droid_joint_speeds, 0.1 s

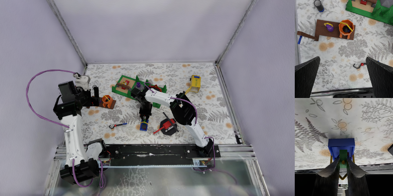R joints 52 132 105 -69 -7 63, 205 45 39, -14 1 -99, -19 -98 2, 14. L joints 17 55 66 -54 17 14, 245 341 263, 76 -6 -65, -8 -100 0, 88. Camera -170 14 965, 51 2 -86, 0 -100 -2

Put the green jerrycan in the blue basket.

[0.00, -0.01, -0.01, 0.01, 0.00, 0.00, 1.00, 0.00, 0.00, 0.00, 0.00, 0.00, 0.00, 0.00]
